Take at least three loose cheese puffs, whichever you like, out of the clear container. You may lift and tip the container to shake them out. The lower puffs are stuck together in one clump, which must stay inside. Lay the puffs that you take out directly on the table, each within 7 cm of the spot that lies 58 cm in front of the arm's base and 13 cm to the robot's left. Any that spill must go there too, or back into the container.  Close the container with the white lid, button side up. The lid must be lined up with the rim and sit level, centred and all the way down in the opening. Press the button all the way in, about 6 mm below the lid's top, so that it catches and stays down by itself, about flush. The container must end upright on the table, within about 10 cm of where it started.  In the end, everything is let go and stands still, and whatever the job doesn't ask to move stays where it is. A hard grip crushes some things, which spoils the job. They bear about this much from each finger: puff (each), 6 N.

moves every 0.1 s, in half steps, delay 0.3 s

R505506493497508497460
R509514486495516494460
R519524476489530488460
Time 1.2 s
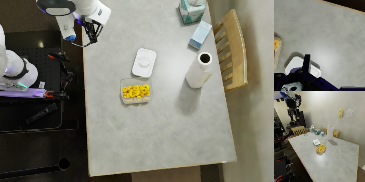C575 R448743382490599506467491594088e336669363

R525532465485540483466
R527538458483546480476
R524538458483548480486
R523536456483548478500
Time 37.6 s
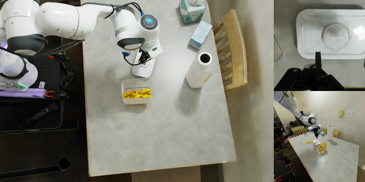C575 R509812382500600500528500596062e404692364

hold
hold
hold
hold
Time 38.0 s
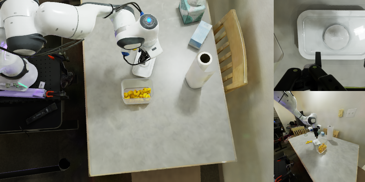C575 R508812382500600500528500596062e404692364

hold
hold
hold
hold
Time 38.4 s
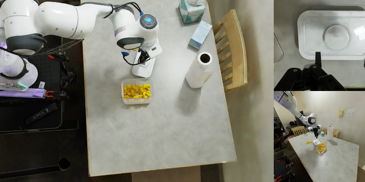C575 R508812382500600500528500596062e404692364

hold
R500520500502500499506
R498540501502500499506
R497566503502500499505
R502582506
R507582508
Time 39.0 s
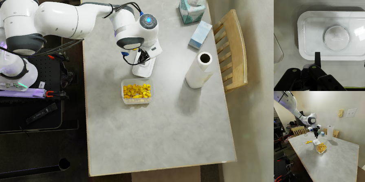C575 R507813382499600500527501596068e404692364

R509576508
R512564505
R514552504
R515542502
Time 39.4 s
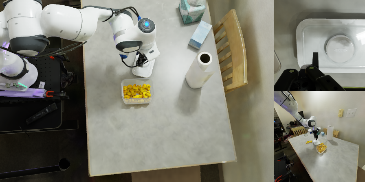C575 R505821383498600500527501596068e406694364

R515536502
R515534502
R517532504
R517534504
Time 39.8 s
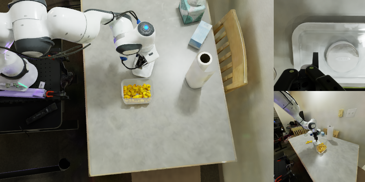C575 R505828383498600500527501596068e408697364

R517534504
R517530504
R518524503
R518518503
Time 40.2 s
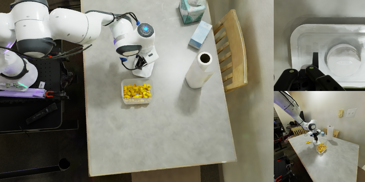C575 R504831383498600500527501596068e409698364

R518516503
R518514503
R518514503
R517514501
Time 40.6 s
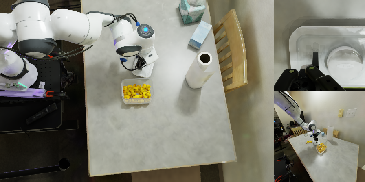C575 R504832383498600500527501596068e410699364

R514510501
R510506502
R506502500
hold
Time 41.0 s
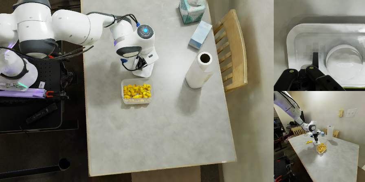C575 R506834383500600500527500596068e411700364

hold
hold
hold
hold
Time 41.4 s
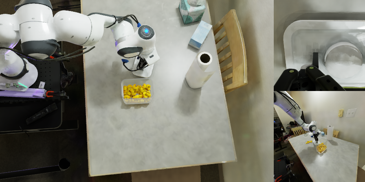C575 R507834383500600500528500596068e412701364

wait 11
R497498500498500501462
R497498500498500501462
R497498500498500501465
R497498500500500500475
R496500501500500500480
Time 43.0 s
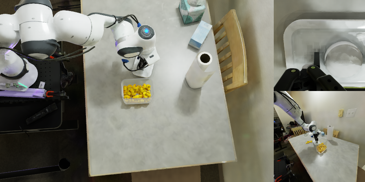C575 R507834383500600500527500596060e412701365

R496500501500500500480
R496500501500500500480
R496500501
R496498501
R497500500
R497500500
R498476501
R500452500
R502408499500512500490
